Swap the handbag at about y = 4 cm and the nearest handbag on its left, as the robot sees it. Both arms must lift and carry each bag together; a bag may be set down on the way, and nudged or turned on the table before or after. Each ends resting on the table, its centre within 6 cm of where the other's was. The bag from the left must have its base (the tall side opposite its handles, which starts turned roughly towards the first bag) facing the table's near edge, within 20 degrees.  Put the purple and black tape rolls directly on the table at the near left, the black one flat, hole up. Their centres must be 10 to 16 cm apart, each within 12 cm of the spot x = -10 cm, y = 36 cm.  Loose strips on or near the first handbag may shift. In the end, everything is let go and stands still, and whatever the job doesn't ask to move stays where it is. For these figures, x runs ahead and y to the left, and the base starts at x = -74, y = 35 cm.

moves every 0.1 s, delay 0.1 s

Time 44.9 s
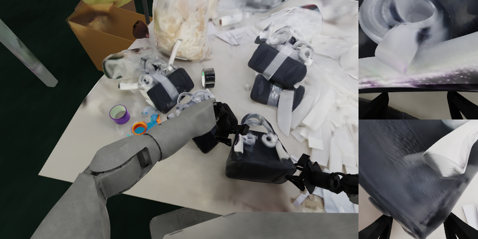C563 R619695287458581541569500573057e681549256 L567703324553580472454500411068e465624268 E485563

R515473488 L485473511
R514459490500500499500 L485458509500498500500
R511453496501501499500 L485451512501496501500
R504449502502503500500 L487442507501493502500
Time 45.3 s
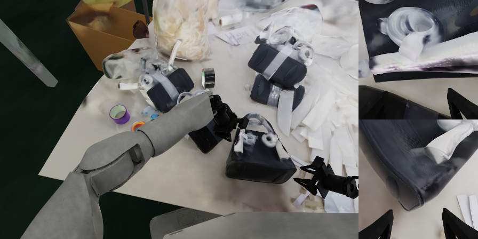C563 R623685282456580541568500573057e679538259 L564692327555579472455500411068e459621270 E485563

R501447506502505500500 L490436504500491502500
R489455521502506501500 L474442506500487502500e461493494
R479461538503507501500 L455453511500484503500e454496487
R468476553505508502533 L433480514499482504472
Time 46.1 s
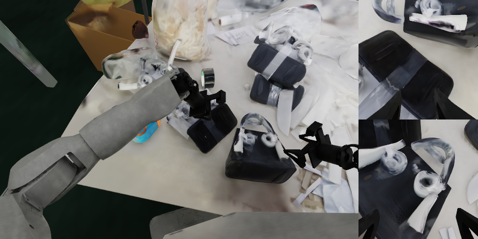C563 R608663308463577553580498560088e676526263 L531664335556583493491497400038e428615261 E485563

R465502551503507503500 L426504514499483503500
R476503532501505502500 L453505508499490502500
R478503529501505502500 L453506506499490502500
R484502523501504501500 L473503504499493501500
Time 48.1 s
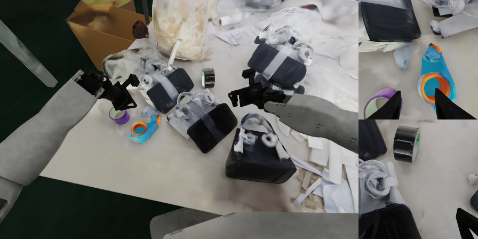C563 R568667368477569569594498534088e661606262 L454666350541588523552498415039e399610235 E485563

R478500534502505502500e465535513 L454511508499489502500
R479500526502503502500 L467509504499492501500
R475505531501504502500 L457516508499490502500
R481501524501503501500 L470513504499493501500
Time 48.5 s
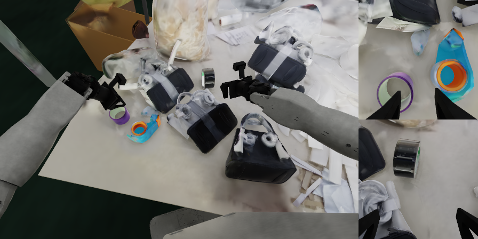C563 R560668378480568571596498529088e649617266 L440669353537589527561499421039e398609234 E485563

R477501537502505501500 L457519507499490502500
R469504541503505502500 L451526509499489502500
R467508550503507502500e442527526 L440534511499486503500
R467505537502505503500e451521520 L453530507499489502500
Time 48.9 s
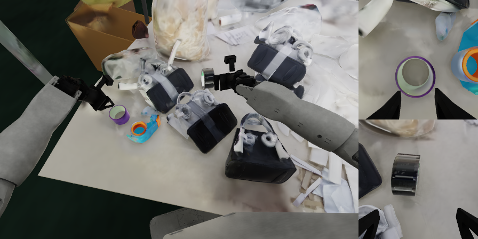C563 R554671392486566574598497522088e636624273 L423677356530590531572500430039e398610234 E485563

R474503526501503503500 L469523504499493501500
R486501514 L488511503500497499500
R498498507 L498503502
R502497503
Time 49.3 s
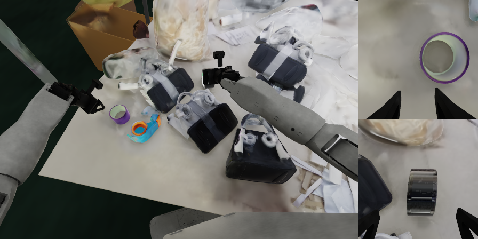C563 R544673400486565575598500519088e623629278 L411684357526591533577501437039e400611235 E485563

R501498502
R501498502
R501498502
R501498502
R501498501
R501498501
hold
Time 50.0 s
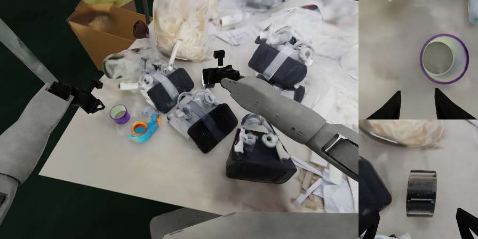C563 R544672400486565575598500518088e624629278 L412684358526591533577501437039e400611235 E485563

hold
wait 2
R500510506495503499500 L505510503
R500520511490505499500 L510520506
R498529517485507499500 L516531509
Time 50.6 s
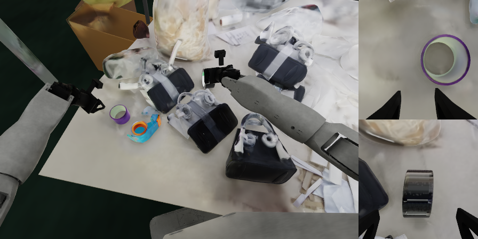C563 R547675402489568573599499516088e622629280 L412685359526590534578501437039e401612236 E485563

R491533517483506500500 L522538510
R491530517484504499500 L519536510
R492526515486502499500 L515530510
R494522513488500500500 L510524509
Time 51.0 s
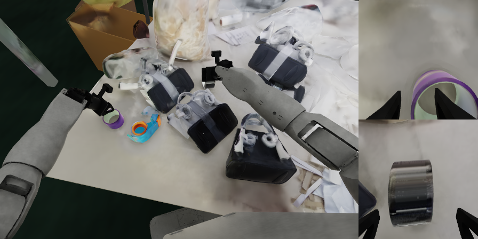C563 R546687409496582557600499509088e608629288 L418698363528590534577500437039e409616242 E485563

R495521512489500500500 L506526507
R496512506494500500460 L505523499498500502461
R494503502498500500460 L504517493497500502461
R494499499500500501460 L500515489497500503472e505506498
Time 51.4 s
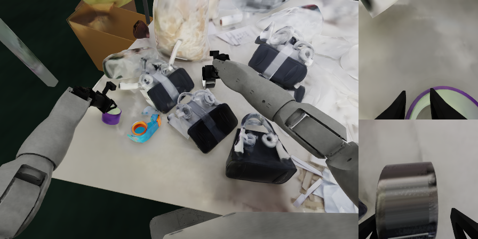C563 R546693413497588547600499508067e600626294 L420700368528589536578501437018e414617247 E485563

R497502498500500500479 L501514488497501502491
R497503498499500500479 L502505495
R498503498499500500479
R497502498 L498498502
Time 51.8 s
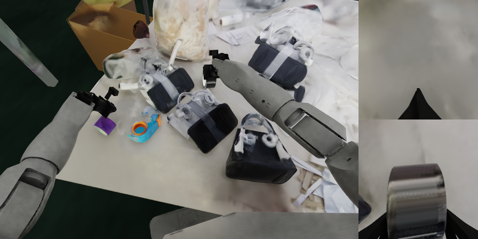C563 R545692413497588548600499508058e600626294 L420706364526591533578500437000e415619245 E485563

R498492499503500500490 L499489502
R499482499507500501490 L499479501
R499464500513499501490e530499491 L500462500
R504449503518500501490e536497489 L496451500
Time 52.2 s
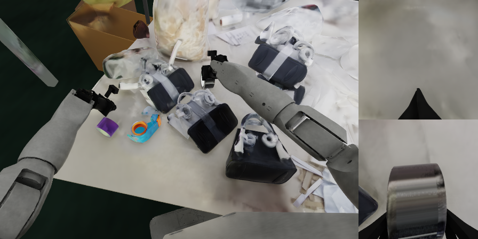C563 R542690411495586551600500509058e602627292 L422701364526591533577500436000e413618244 E485563

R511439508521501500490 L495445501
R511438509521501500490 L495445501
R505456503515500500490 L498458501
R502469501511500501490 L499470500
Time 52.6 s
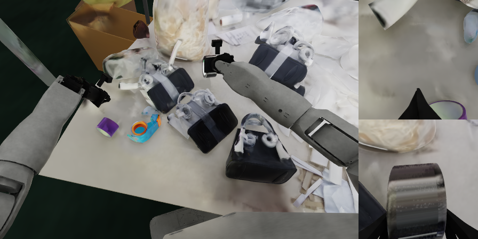C563 R544669412494570571600500509058e613627288 L420681365526591533577501437000e405613241 E485563

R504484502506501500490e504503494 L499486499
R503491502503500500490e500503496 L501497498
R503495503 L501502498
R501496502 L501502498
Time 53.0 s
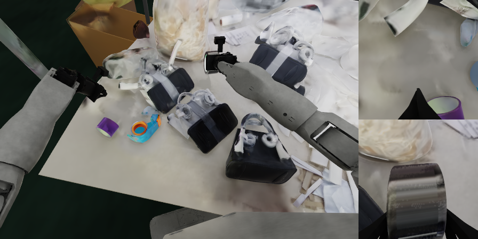C563 R545665412494566575600499508058e616627286 L419674366526590534577502437000e403610240 E485563

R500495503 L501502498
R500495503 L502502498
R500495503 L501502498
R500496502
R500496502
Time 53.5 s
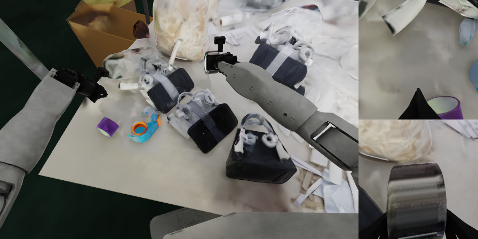C563 R545665412494565575600499509058e616627286 L420675365526590534578502437000e403610240 E485563

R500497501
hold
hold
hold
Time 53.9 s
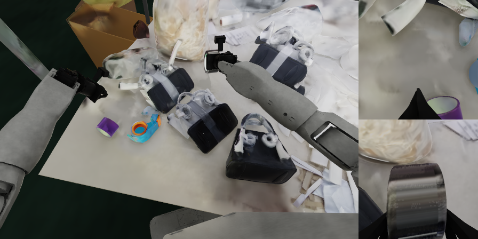C563 R545664412494565576600499509058e616627286 L420675365526590534577501437000e403610240 E485563

hold
L498500497499505500540
L497500494499510501540
L491499490500518503540
L484496489501522504540
L481494487501524504540
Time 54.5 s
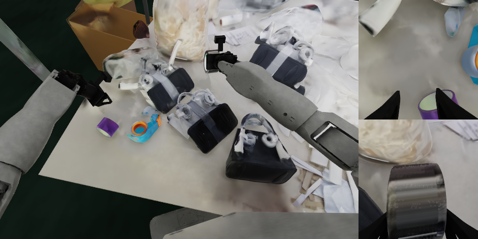C563 R545664412494565576600499509058e616627286 L422677360532591526563500422048e401608240 E485563

L481495487501525504535
L484495487500526503518
Re495505497 L485497487500525503507
Re494505497 L486497487501525503500
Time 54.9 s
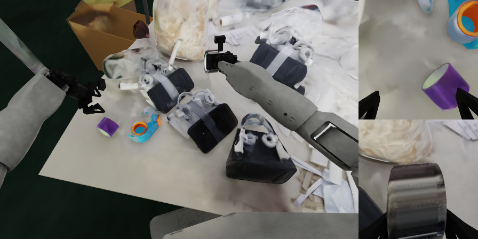C563 R545663413494565576600499509058e616627286 L416675354536592513531502405088e397602241 E485563

R498503499 L487497486500526503500
R497505497 L486497485500526504500
R499503499 L486497487500525504500
L487497487500525503500
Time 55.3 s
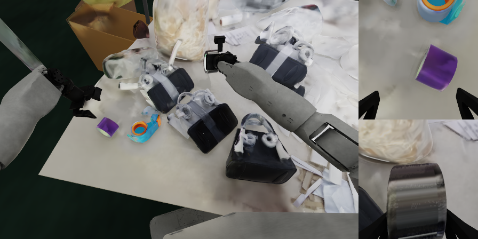C563 R545664412494565576600499509058e615628285 L412675347535594499494502400089e396599243 E485563

R502499502 L488497487500525503500
L490498490501519503500
L491498493501513502500
L494498496500507501500
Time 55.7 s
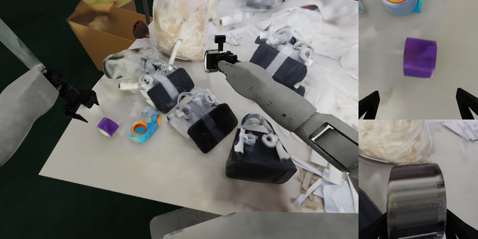C563 R545664413494565576600499509058e615628285 L408675342530595489464501407089e395597243 E485563

Re496504497 L498499500
Re496504497 L500499502
R499501499
R499502498
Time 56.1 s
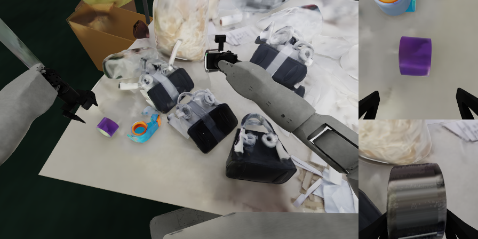C563 R545663413494565576600499508058e614629285 L407674341530595488461501408089e394596243 E485563

hold
hold
R501498501
hold
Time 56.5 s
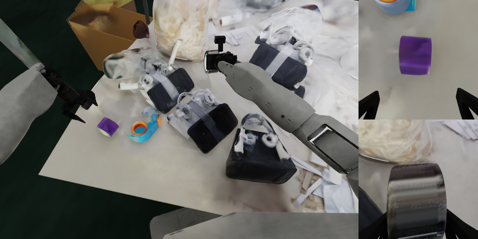C563 R545664413494565576600499508058e614629285 L407674341529595488460501408089e394596243 E485563

hold
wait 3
L503511500
L506522499500502500500
L510533498
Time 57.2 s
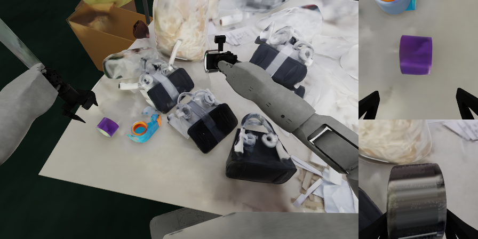C563 R545664413494565576600499509058e614629285 L407675341529595488460501409089e395597243 E485563

L514541494
L513539493
L510533493499501500500
L507526495
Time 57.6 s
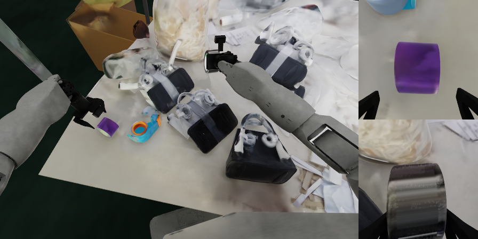C563 R545664413494565576600499509058e614629285 L412689340528595487458501409089e399602245 E485563

Re496504498 L507523497
Re496504498 L504514498500500499460
R498501499 L502506499500500499460
R498502498 L500501499500499500464
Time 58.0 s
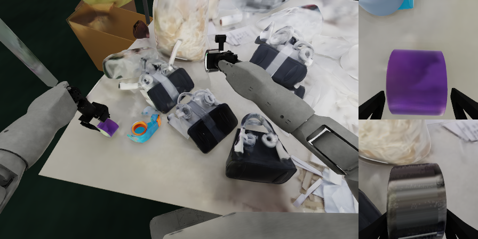C563 R545663413494565576600499508058e613630284 L414696339528595487457501410068e402605246 E485563

L499501499500499500480
L499501500500499500480
L499501500500499500480
L500491500
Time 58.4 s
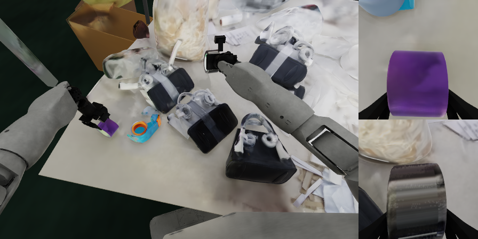C563 R545664412494565576600499509058e613630284 L414696339528595487457501410060e402605246 E485563

L500482500
L499465499
L498451501
L497443504
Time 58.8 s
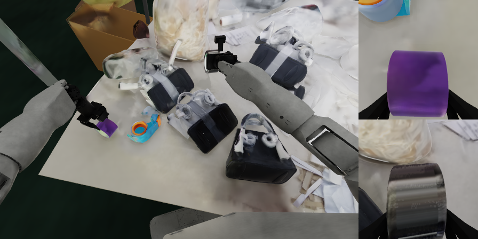C563 R545664412494565576600499509058e613630284 L415690337528595485457499410060e399602243 E485563

L496444505
L498458502
L500471501
L500485500
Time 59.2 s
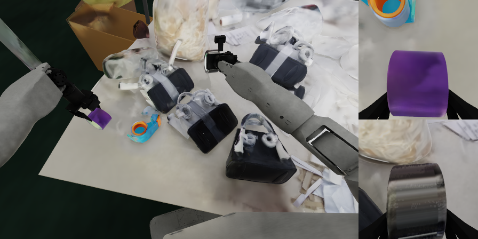C563 R545664412494565576600499509058e613630284 L413671339528595487458500409060e393596241 E485563

L501494500
hold
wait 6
R497500490502496497490 L504500495502501499490
R493500479504491494490 L509500490505502498490
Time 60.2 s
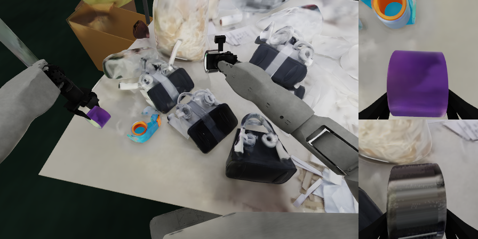C563 R545663412494564576600499509058e614630283 L414668338528595487457501410060e391595239 E485563

R488501461507484490490 L516500482508502497490
R493503450509481487490 L518502474509503496490
R495504444510479485490 L520501470510503496490
R494503444510478485490 L520501470511503496490
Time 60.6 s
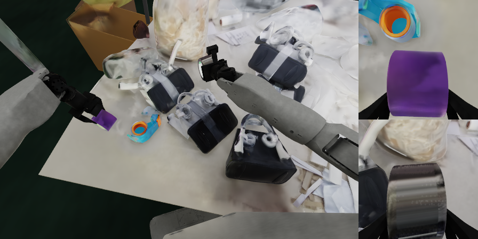C563 R537663396483557580594484531058e625628278 L423667333534594498455514412060e387594230 E485563

R493500446511478485490e541483481 L521501470511503496490
R492495448512479486490e537482484 L522501470511504496490
R491498446511479486490 L522501470511504496490
R489502443510478485490 L523500471511503496490
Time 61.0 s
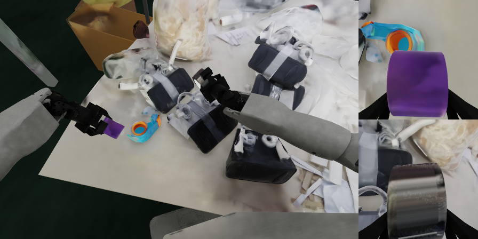C563 R533663373468549581574460554058e641622272 L432667322540591512452531418060e381593215 E485563

R491499445510478485490 L522500470511503496490
R492495449511479486490 L522501470511504495490
R490494450512478487490e522480494 L523501470510504495490
R489494450512478487490e518482495 L523501471510503496490
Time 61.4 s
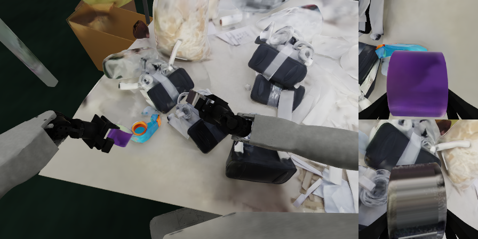C563 R527664349451547574543439567058e651613269 L442666312546585524452548427060e378590203 E485563

R488497447511479487490 L524500471511503496490
R488500445510479486490 L525500470511504495490
R488497449511479486490 L524501470510504495490
R488493452513479487490 L524502470511503496490
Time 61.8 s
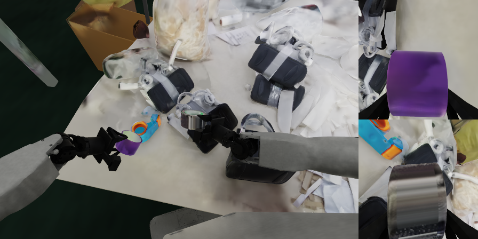C563 R522665325438547562508425565058e657607269 L452665303553577536452562438060e377587193 E485563

R487492452513479487490 L525501470511503496490
R487495450511478487490 L526501469510504495490
R486498449511478487490 L525503470510504495490
R485499451512479488490e498501504 L524505471511503495490
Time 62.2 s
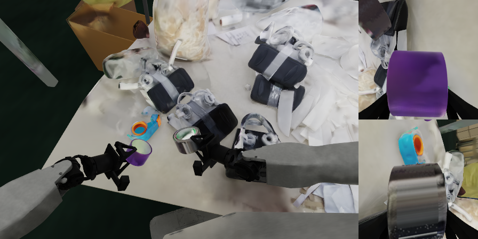C563 R517665303429552548473417549058e658604271 L463665292559567545454574451060e376585185 E485563

R486514456510481489490e492510501 L523520474510503495490e506512485
R486530459508483491490 L521535476508503496490e510522489
R489544470505489495490 L516550482505502497490
R494550483502494497490 L512557487502501498490
